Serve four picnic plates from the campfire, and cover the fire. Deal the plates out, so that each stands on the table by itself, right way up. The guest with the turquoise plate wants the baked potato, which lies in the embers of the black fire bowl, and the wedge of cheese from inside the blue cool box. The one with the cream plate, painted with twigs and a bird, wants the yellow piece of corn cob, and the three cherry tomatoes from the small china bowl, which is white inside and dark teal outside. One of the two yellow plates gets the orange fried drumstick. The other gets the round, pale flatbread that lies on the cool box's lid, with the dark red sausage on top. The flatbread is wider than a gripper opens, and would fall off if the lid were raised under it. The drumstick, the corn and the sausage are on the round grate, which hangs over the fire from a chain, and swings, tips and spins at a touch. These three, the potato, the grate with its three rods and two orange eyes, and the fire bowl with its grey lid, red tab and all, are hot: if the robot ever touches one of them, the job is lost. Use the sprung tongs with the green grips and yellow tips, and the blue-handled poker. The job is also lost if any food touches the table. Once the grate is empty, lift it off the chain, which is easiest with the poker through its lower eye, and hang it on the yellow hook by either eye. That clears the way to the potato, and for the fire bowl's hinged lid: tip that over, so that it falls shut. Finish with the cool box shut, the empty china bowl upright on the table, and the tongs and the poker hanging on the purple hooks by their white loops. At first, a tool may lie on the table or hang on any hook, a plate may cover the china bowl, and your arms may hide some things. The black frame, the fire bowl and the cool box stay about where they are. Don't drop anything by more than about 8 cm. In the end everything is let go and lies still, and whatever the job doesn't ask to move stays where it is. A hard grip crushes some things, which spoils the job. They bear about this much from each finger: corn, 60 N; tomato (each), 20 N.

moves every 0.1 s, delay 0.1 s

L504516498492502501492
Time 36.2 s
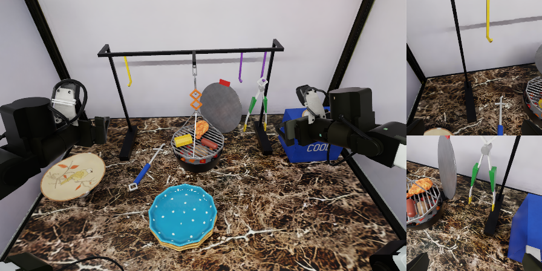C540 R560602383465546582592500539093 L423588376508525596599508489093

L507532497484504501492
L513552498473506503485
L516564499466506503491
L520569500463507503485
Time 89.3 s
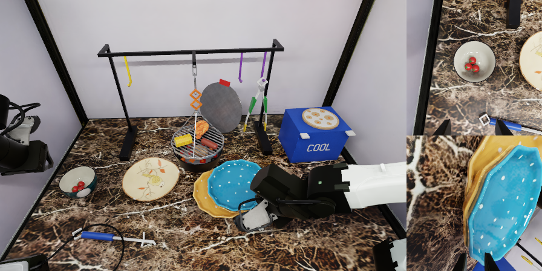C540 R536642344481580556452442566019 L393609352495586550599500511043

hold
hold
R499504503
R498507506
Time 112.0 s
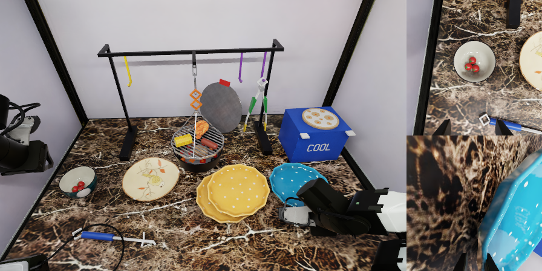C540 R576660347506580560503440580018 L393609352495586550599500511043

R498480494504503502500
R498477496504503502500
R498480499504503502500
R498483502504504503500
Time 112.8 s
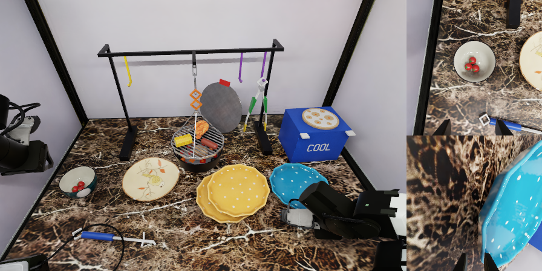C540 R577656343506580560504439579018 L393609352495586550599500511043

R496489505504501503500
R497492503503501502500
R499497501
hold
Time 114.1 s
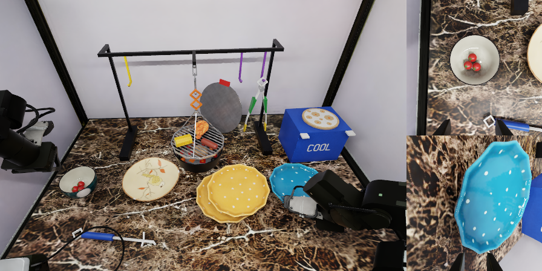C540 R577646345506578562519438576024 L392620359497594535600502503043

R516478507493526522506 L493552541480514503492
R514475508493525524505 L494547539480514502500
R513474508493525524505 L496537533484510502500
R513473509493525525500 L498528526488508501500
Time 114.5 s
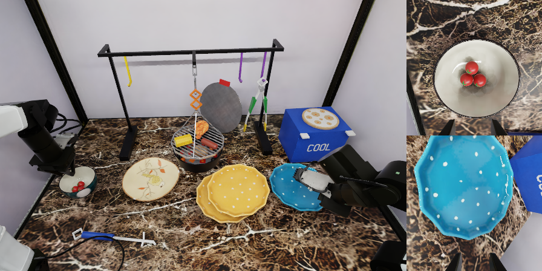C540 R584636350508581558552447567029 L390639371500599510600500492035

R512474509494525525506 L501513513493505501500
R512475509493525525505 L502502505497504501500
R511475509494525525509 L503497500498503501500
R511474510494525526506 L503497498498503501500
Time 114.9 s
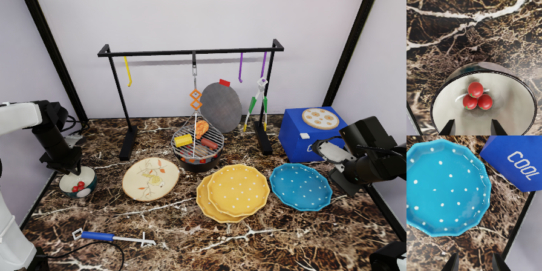C540 R590626355507584554579463548036 L389645376501600504599499489035

R510474510495525526505 L503497498498503501500
R509475510495526526500 L503498498498503501500
R508477510495525525500 L502499497
R508478510496524524500 L501500497
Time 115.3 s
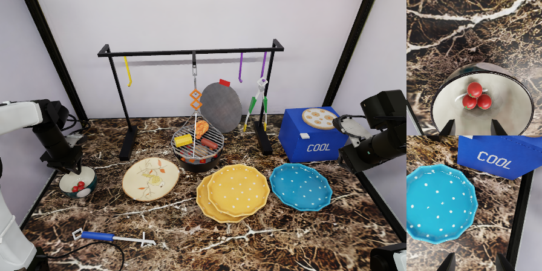C540 R596616360504586551596482523041 L390644377501600504599500487035

R507482509498518518505 L500501497
R506486509500512513505
R501493505500506509500
R498498503500502506500
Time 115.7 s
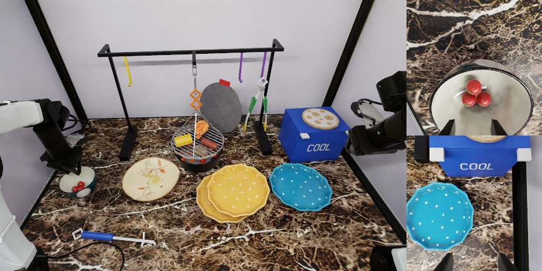C540 R601609364503586550600495502045 L390644376500600502599500486035

R497501501499500505500
R496501501500499504500
R496500501500499504500
R496500502500499504500
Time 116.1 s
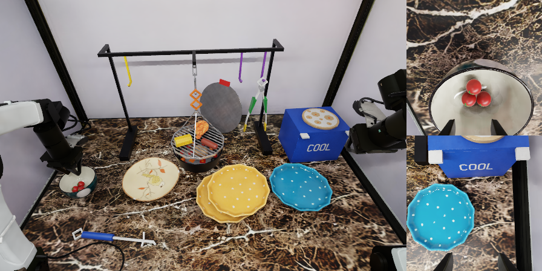C540 R601609364502587550600497500046 L390644376500600502599500486035

R497500502500499503500
R497500501
hold
hold
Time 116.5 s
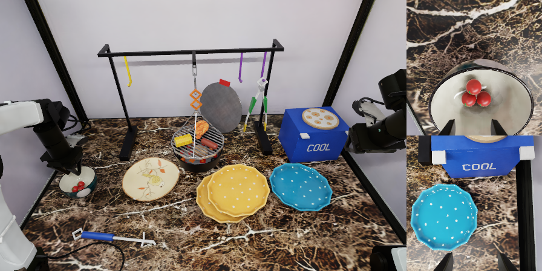C540 R600609364500587549600500501046 L390644376500600502599500486035

hold
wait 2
L500507500
L500514500
L500521499
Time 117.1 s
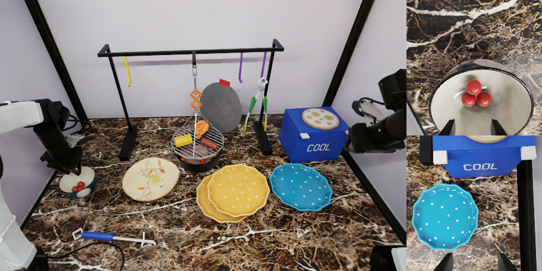C540 R600609364499587549600501501046 L390645376500600502599500486035

L500527498
L500526498
L500523500
L500520501
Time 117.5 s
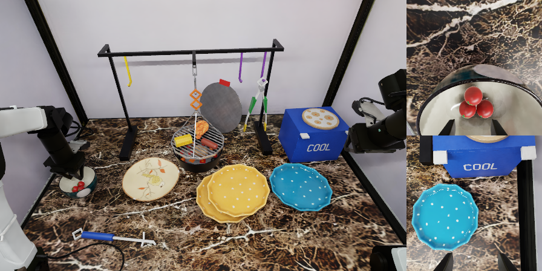C540 R600609364499587549600501501046 L390651376500600501599500486035

L500520500
L500521499
L500521498
L500520499
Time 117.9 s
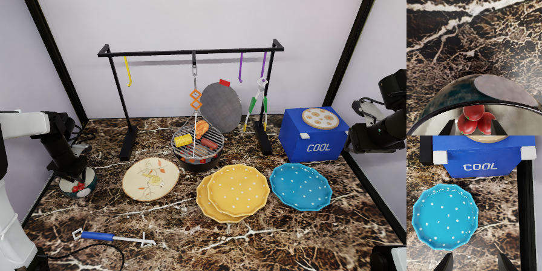C540 R600609364499587549600501501046 L390655376500600501599500486035

L500518499
L500513499
L500509498
L501506497500499500495
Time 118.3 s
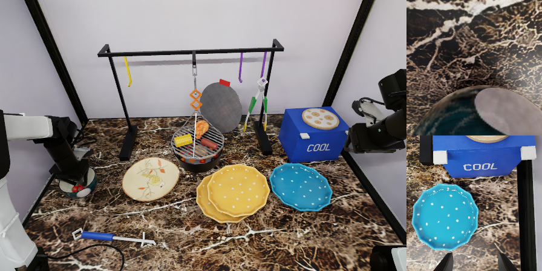C540 R600609364499587549600501501046 L390659376500600502599500486035

L501506496500499500495
L501506495499500500495
L501505495499500500495
L500503496499500500495
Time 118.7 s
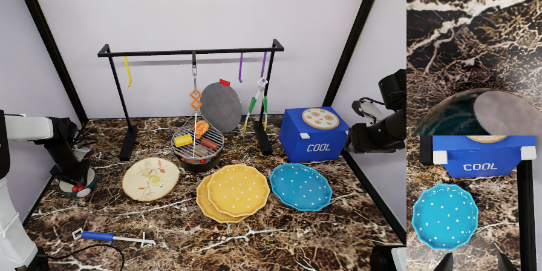C540 R600609364499587549600501501046 L390660376500600502599500486029

L500502498500500500495
L500501499500500500495
L500500500500500500495
hold
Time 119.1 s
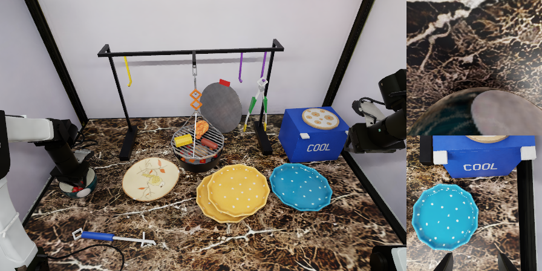C540 R600609364499587550600501501046 L390661375500600501599500486023

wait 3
L500493501
L500487500
L500479500
L500470502
L500458502
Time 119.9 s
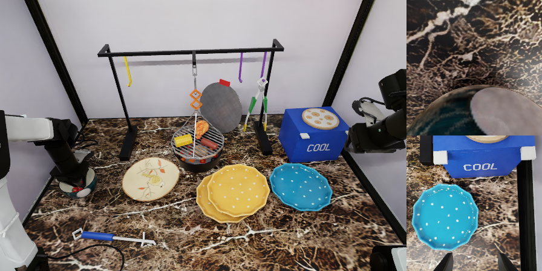C540 R600609364499587550600501501046 L390660375500600500599500486022

L499448502
L500449499
L500455496
L501470493
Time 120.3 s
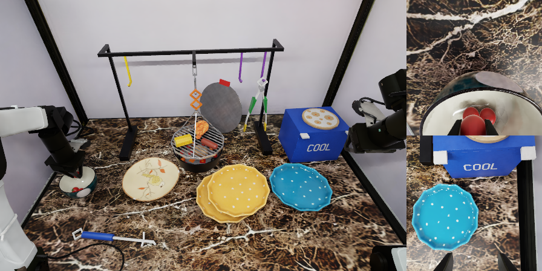C540 R600609364499587550600501501046 L390649377500600503599501486022

L501481493
L500487495
L500488498
L500488500
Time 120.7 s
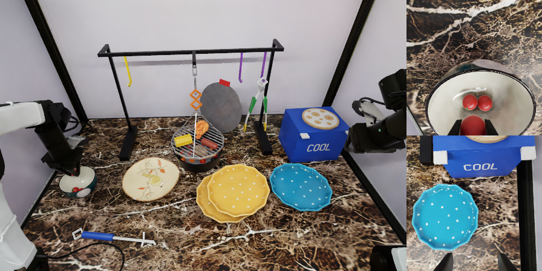C540 R600609364499587550600501501046 L390646376500600500599500486022

L500488501
L499489501
L499491501
L500495500
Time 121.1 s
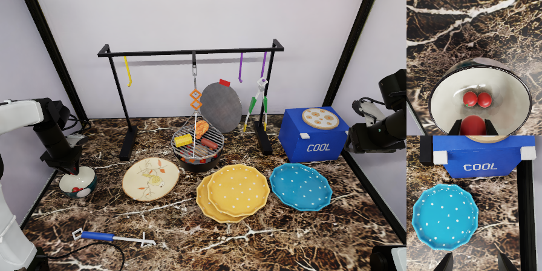C540 R600609364499587550600501501046 L390643376500600501599500486022

hold
hold
hold
hold
L500502500
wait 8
L500502499
L500502499
L500502499
L510498500
L520495500500501499500
L540490508502505498500
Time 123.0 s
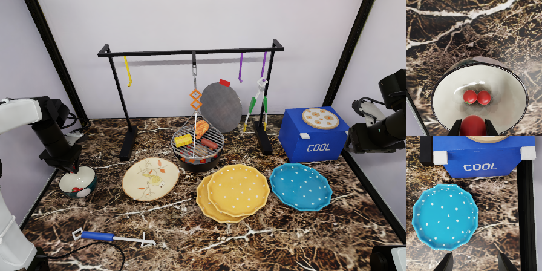C540 R600609364499587550600501501046 L391642376500600502599500485022

L554486515505507498500
L566486522507509497500
L572489527508510497500
L574499527508510497500
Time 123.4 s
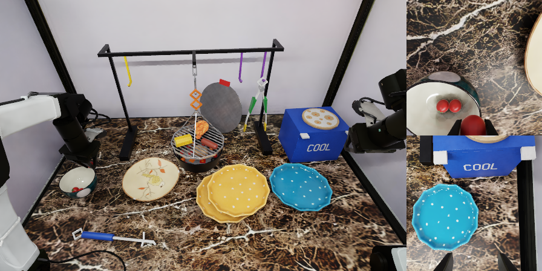C540 R600609364499587550600501501046 L408639379501600506596501474022

L574508527506510497500
L572517528507510496500
L571521530508511496500
L555527527508508496500
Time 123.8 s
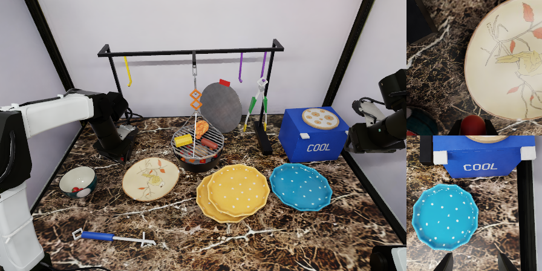C540 R600609364499587550600501501046 L430642384504599510591501459022

L541530523507506496500
L520531514504502497500
L506532506501500499500
L501526500
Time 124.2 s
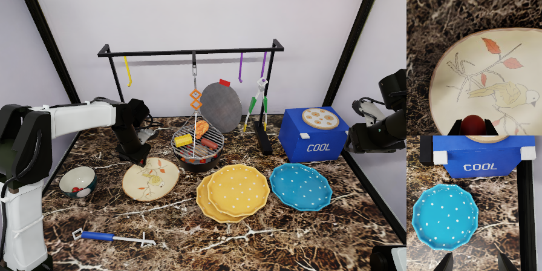C540 R600609364499587550600501501046 L442650389506599513588501452022

L502518501
L503509504
L503506505
L503506503
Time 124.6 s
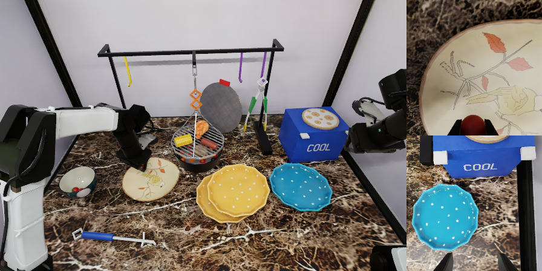C540 R600609364499587550600501501046 L442654388506599512588501452022

L502506503
L502506502
L501505500
L501503499
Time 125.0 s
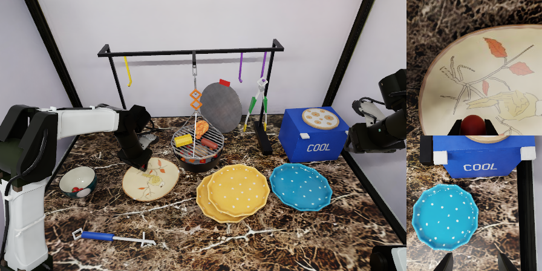C540 R600609364499587550600501501046 L442655389506599513588501452022

hold
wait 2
L500503499
L500506499
L500509500
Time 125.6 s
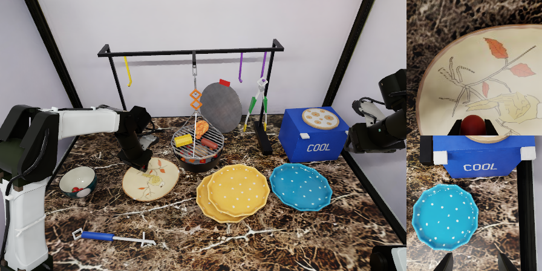C540 R600609364499587550600501501046 L442656389506599513588501452022

L500511501
L501511501
L501511501
L501507502
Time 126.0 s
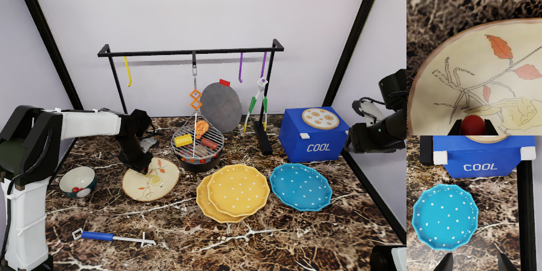C540 R600609364499587550600501501046 L442659388506599512588501452022

L501503502
L500500502500500499513
L500499501500500500513
L500499501500500500510
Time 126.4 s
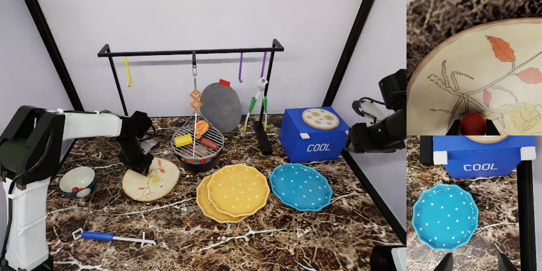C540 R600609364499587550600501501046 L442661388506599513588501452029

hold
L500491501
L500484501
L500477501
L500471502
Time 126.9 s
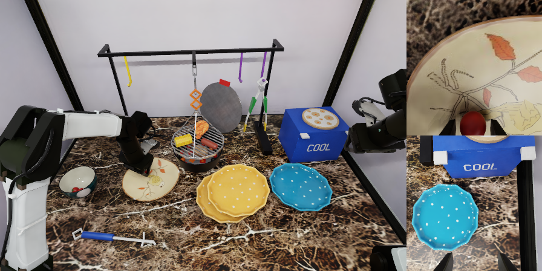C540 R600609364499587550600501501046 L442660388506599512588501452034

L500474502
L499479500
L499482500
L500483501
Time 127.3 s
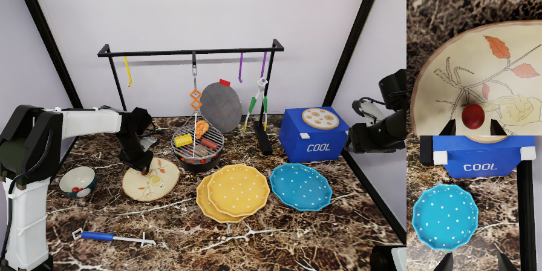C540 R600609364499587550600501501046 L442658388505599511588500452034

L500483502
L501483503503500498500
L501483503503500498500
L501485504503500498500
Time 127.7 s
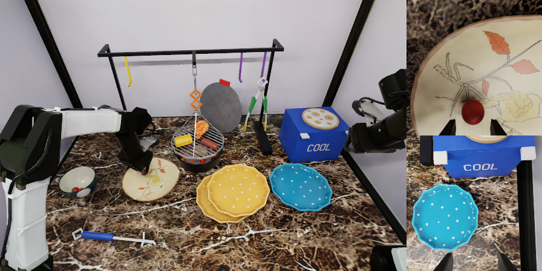C540 R600609364499587550600501501046 L442656388505599510588500452034

L501490503
L500498501
L499504499
L499505498
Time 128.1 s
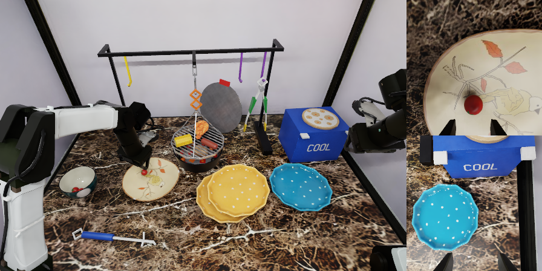C540 R600609364499587550600501501046 L442652389507599513588500452034

L499504499
L498504499
L498504499
L499504499
L499504499
L499504499
L499504499
L499504499
L500504499
L499504499
L500504498
L499504499
L500503499
L500503500
L500502500
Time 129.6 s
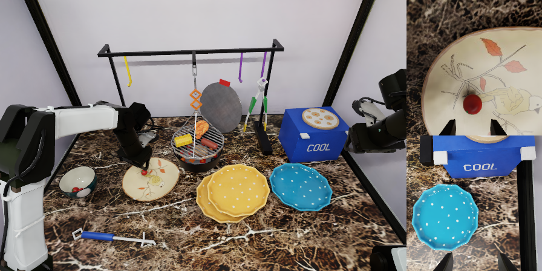C540 R600609364499587550600501501046 L442653389507599513588500452034

hold
hold
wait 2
L492497498500491502500
L485494495500481503500
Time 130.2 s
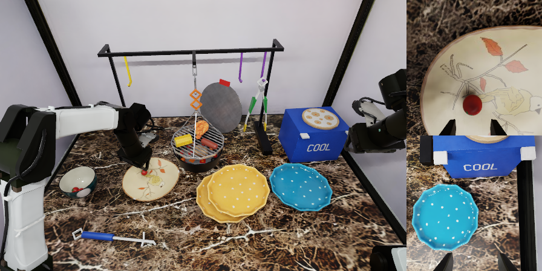C540 R600609364499587550600501501046 L442653388507599512588500453034

L474488491500469504500
L465479488501461504500
L455470487504456505500
L450463487506453505500
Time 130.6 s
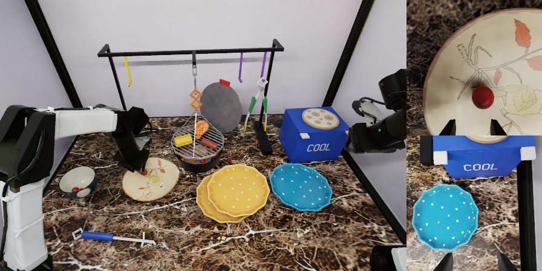C540 R600609364499587550600501501046 L437654385501600509597501474034

L448464485507453505500
L448470483506453505500
L446477481504453505500
L446480481504452506500
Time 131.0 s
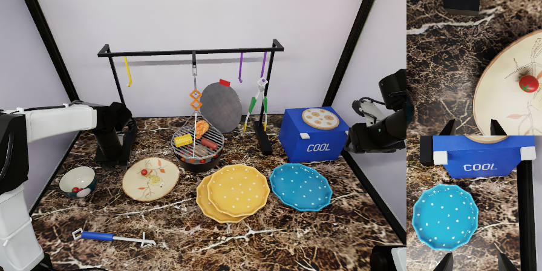C540 R600609364499587550600501501046 L424647381494599513599504517034

L446482481504452506500
L447484481505453506500
L448487481505453506500
L449489481505454506500
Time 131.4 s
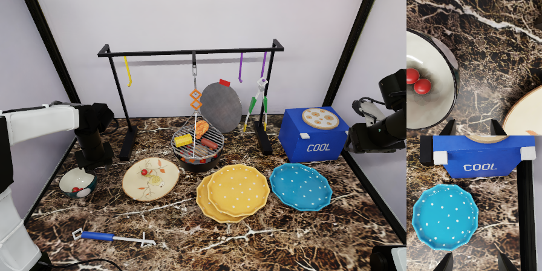C540 R600609364499587550600501501046 L410645377485599509582507557034

L453493483505456506500
L456495484504458506500
L466496486503468505500
L474495488502477505500
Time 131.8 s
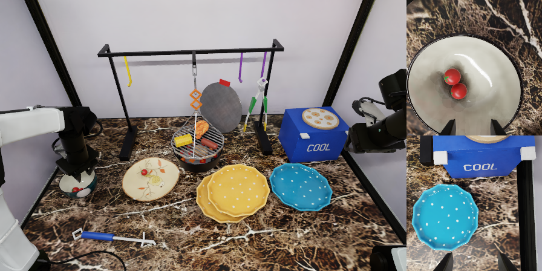C540 R600609364499587550600501501046 L397646373480598504552507585034

L483494491501487504500
L489492493501492504500
L491490495501495504500
L492490495501497504500
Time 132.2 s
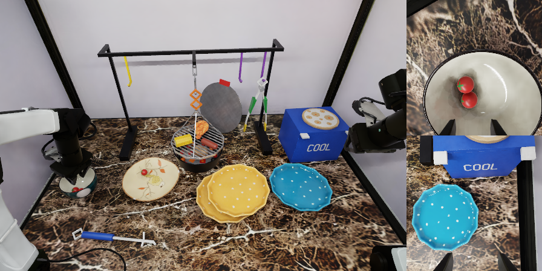C540 R600609364499587550600501501046 L394647372480598501541507591034

L492491495501497504500
L492491495501498504500
L493491496501498504500
L495493496501499503500
